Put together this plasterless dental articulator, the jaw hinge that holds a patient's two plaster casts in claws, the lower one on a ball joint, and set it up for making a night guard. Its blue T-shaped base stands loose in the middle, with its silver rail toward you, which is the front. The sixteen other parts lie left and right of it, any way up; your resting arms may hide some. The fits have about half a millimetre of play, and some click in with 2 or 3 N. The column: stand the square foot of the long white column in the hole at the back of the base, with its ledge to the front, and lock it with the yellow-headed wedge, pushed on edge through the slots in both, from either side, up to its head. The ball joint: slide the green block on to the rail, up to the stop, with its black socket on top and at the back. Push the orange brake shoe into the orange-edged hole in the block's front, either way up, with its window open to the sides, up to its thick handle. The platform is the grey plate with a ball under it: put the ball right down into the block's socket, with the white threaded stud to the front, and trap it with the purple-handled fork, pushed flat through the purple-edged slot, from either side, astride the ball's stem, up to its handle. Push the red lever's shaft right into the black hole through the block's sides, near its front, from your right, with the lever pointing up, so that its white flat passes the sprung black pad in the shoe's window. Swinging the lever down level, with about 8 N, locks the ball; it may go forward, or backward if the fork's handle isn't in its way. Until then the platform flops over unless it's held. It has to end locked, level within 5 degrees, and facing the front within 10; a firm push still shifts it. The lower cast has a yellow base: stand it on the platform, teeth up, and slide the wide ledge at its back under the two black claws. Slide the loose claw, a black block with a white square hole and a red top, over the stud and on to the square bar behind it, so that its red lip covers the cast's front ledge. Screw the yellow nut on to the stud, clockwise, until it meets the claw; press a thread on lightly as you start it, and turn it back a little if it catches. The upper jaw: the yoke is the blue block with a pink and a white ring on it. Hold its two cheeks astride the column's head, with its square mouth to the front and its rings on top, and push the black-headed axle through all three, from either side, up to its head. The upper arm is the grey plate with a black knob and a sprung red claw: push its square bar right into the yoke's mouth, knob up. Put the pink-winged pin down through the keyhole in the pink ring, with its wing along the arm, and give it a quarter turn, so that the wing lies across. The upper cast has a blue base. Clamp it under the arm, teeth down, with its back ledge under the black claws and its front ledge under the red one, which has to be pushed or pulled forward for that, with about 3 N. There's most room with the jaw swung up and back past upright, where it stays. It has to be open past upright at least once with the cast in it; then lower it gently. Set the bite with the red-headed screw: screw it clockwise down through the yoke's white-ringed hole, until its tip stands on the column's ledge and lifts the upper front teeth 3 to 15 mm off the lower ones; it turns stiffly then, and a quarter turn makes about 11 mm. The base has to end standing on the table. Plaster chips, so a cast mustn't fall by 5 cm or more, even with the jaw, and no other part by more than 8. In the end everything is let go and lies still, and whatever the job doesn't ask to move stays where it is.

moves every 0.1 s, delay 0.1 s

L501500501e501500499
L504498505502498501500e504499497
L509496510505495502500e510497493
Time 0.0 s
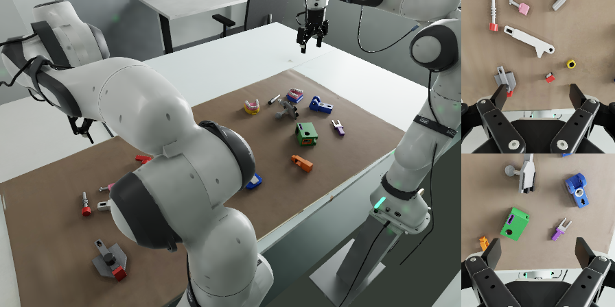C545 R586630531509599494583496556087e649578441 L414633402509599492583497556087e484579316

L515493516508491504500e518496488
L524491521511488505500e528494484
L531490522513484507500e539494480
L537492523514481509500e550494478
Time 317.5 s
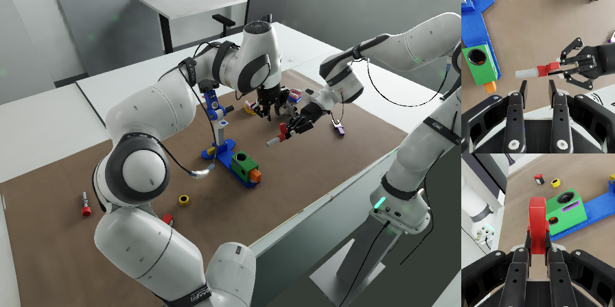C545 R553678452425533443458542580017e661575423 L538648446525595520586469541033e452599337

R487540502516494521490
R484537500515494520490
R485528499511496515490
R484523496510496513490
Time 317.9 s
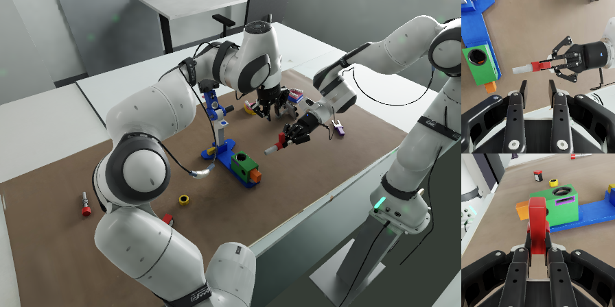C545 R551689453423529444447520583017e652576433 L538648446525595520586469541033e452599337

R483519494509496512490
R484516492509497511490
R486514492507497510490
R489512494505498508490
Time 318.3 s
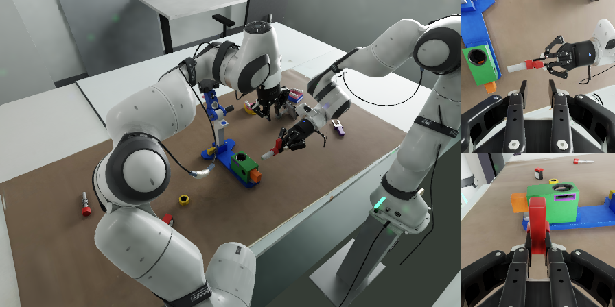C545 R548695452422527443443507582017e647578438 L538648446525595520586469541033e452599337

R490511495503499506490
R490510495502500504490
R490509494501500503490
R489510494501500503490
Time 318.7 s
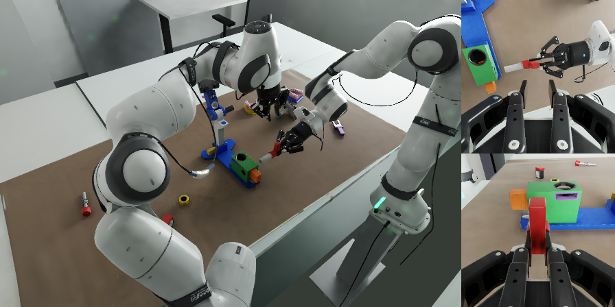C545 R546697451422526443442502581017e644579440 L538648446525595520586469541033e452599337

R489511494
R491510495
R493509497
R495507498
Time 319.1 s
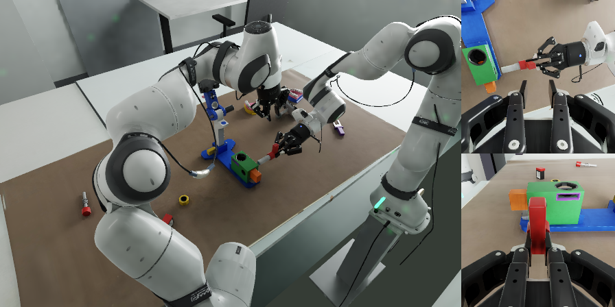C545 R544698450422526443441502581017e642580441 L538648446525595520586469541033e452599337

R495506499
R496506499
R496506498
R497506498
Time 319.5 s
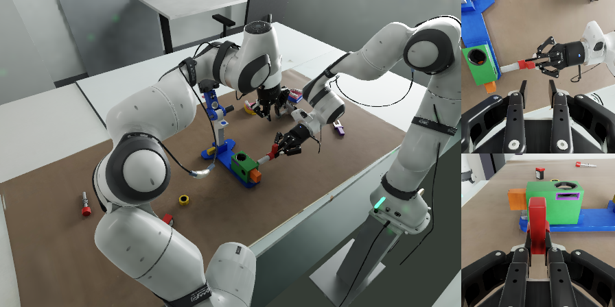C545 R544698450422525443441501581017e642580441 L538648446525595520586469541033e452599337

R498505498
R499503500
hold
hold
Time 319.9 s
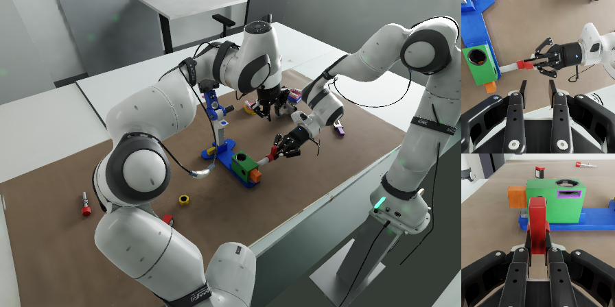C545 R543700449421525443441500581017e640581442 L538648446525595520586469541033e452599337

R500498501
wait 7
R500499499
R498499498
R497499497
R496499496499499499490
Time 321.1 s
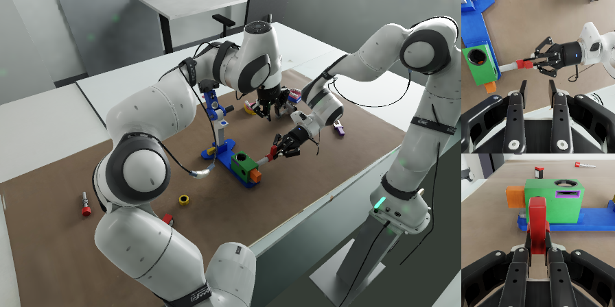C545 R543700450421525444442500581017e640581443 L538648446525595520586469541033e452599337

R496499495
R495499495
R495499495
R495500496
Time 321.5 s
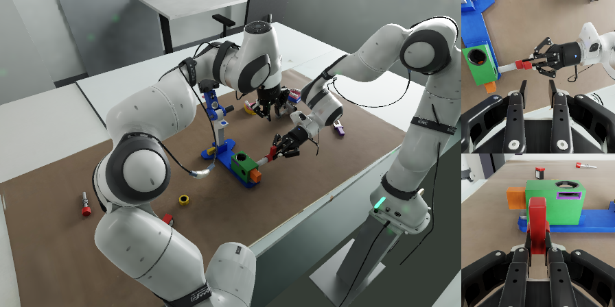C545 R542700449422525443441500581017e640581442 L538648446525595520586469541033e452599337

R495500496
R495500496
R494500496
R494500496
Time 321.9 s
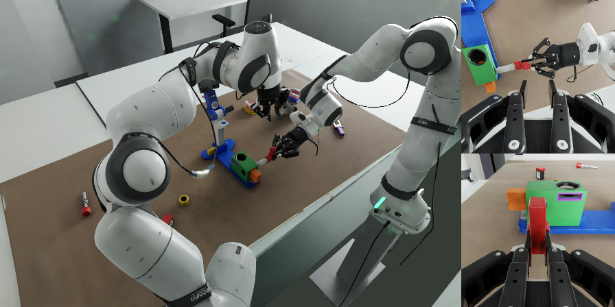C545 R541700448422525443441500581017e640581442 L538648446525595520586469541033e452599337

R494500496
R495500497
R496500497
R496500498
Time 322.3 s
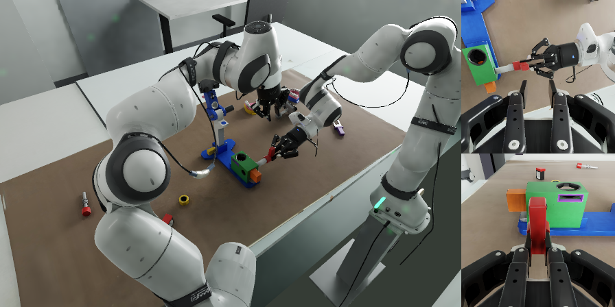C545 R541700447422525443441499581017e639581442 L538648446525595520586469541033e452599337

R497500498
R497500498
R498501499
hold
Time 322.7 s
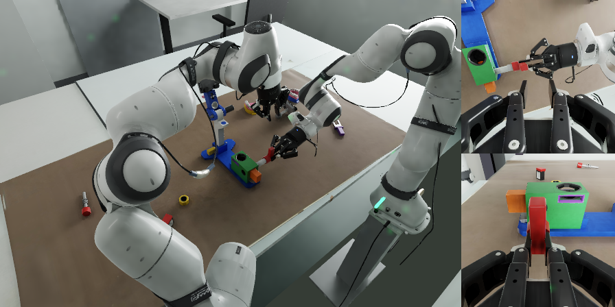C545 R540700447422525443441500581017e639581442 L538648446525595520586469541033e452599337

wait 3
R499501499
R497501498499499500490
R494501496
R491501494
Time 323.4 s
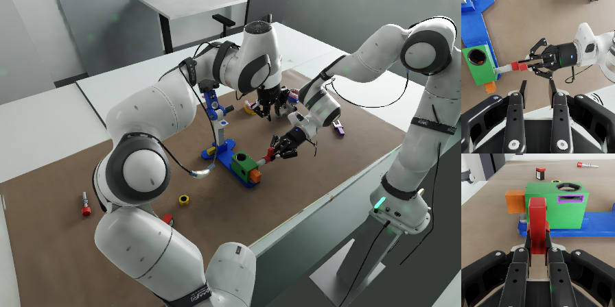C545 R540700447422525443441501581017e639581442 L538648446525595520586469541033e452599337

R490501492
R489500491
R489500491
R489500491
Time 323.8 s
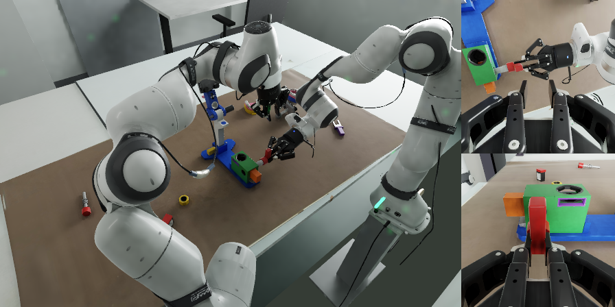C545 R537700445422525442441502580017e638581442 L538648446525595520586469541033e452599337

R489500492
R490500492
R490500492
R491500493
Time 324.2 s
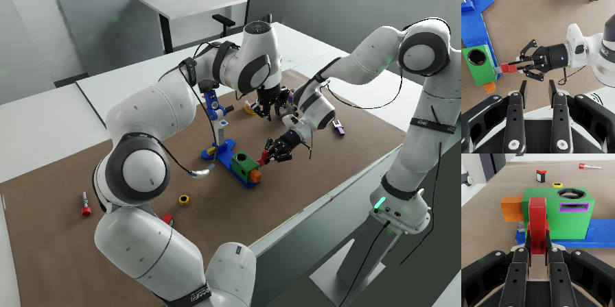C545 R533700442422525442441502580017e636582441 L539648446525595520586469541033e452599337

R493500494
R494500495
R495500496
R495500496
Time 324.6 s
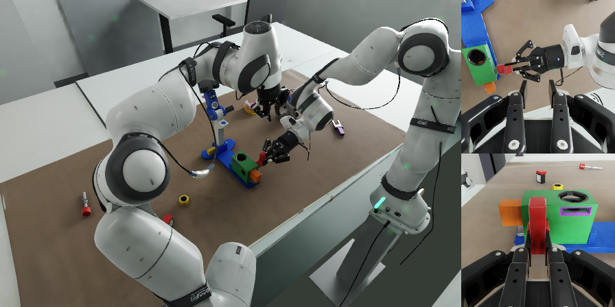C545 R531700441422525442441502580017e635582441 L539648446525595520586469541033e452599337

R496500496
R496500496
R496500496
R496500497
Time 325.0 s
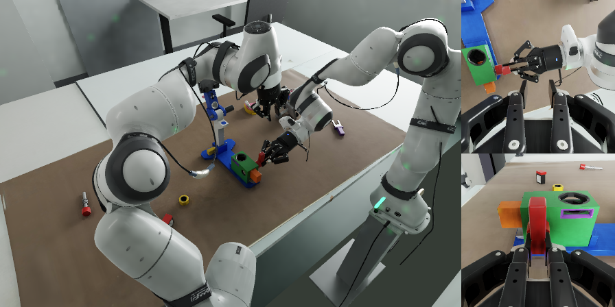C545 R530700440422525442441502580017e635582441 L539648446525595520586469541033e452599337

R497500498
R498500498
hold
hold
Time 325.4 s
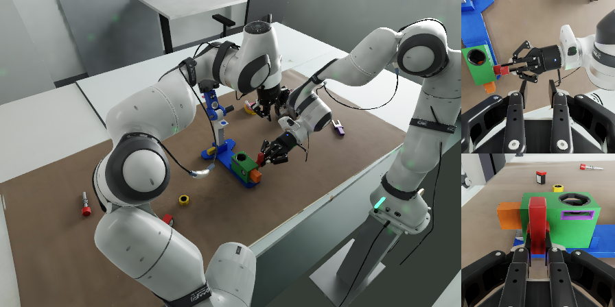C545 R529700439422525442441502580017e635582441 L539648446525595520586469541033e452599337

hold
R499500499500500500514
R499500499500500500512
R499500499500500500511
R500500499500500500506
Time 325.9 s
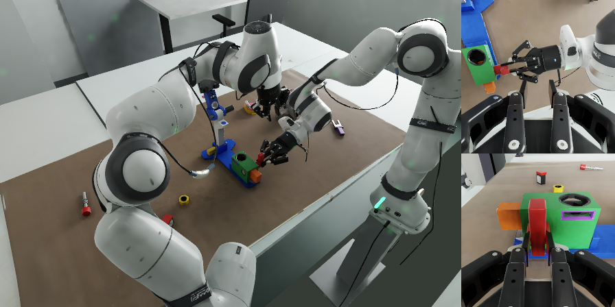C545 R529700439422524442440502580026e635582441 L539648446525595520586469541033e452599337

R501501501
R502501501
R502501501
R502501501
R502501501
R502501501
R502501501
R502501501
R507500505
R513498510
R524494518
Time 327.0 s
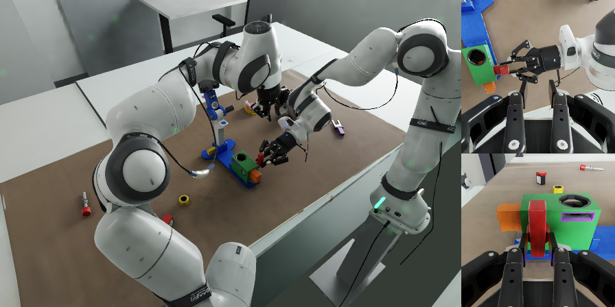C545 R529700439422525442441502581028e635582441 L539648446525595520586469541033e452599337

R535489525
R540484529504497499500
R540479531508496498500
R535476529515494497500
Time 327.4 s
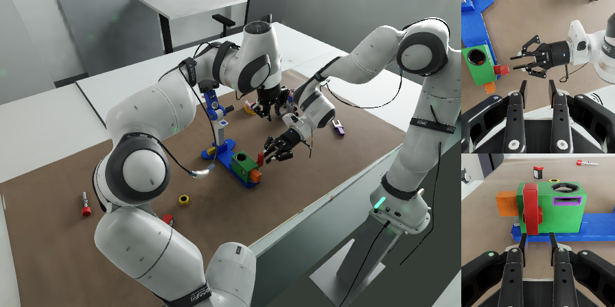C545 R536701447423527443441501581028e637582442 L539648446525595520586469541033e452599337

R530474527520492495500
R527476528524491493500
R525477530526490492500
R522477536526490492500
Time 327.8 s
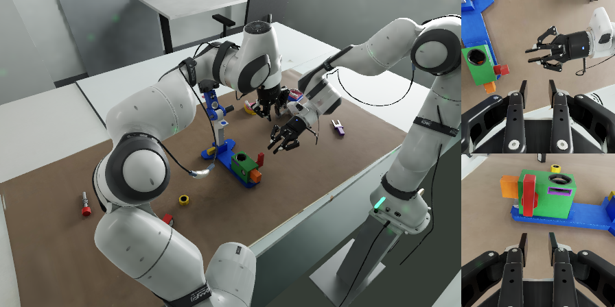C545 R543697457429542444435490575028e645578437 L539648446525595520586469541033e452599337

R521479540525489492500
R519480545524488492500
R518482548524487491500
R514487535517491494500
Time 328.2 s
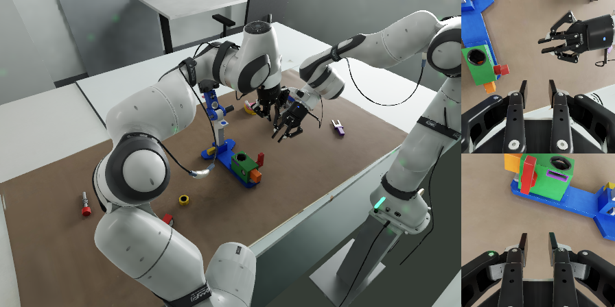C545 R548692468439562450426479563028e651576432 L539648446525595520586469541033e452599337

R513488536516491494500
R515489538517489492500
R514490532514491493500
R511488537515490493506
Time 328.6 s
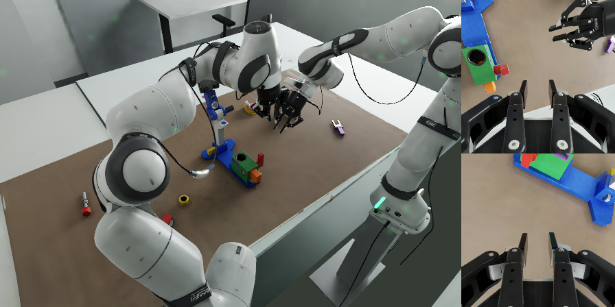C545 R551690477448572455419475553028e652576432 L539648446525595520586469541033e452599337

R513489541516488491506
R511491536513490492506
R510491540513489491500
R511493544514487490500
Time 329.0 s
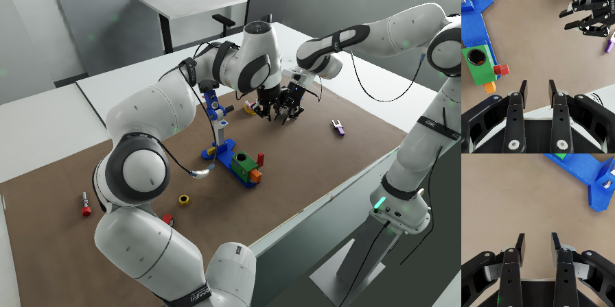C545 R553685488458583463412473540034e652576433 L539648446525595520586469541033e452599337

R511495537511489491500
R510495540512488490500
R512495544513487488500
R511495536510489490500
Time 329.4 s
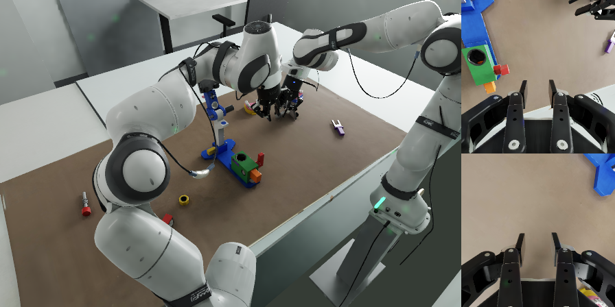C545 R554684497467589469407475528034e650577435 L539648446525595520586469541033e452599337

R510494539511488489500
R513495544512486487500
R514495550514483484500
R513495553514482483500
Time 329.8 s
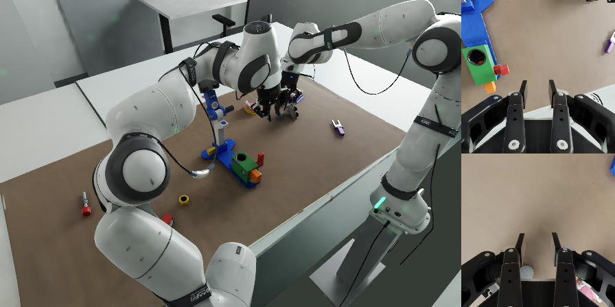C545 R557683509481596479402483511034e646578439 L539648446525595520586469541033e452599337

R512497553514481483500
R511499551514481482500
R511501547513479481500
R511502543512479481500
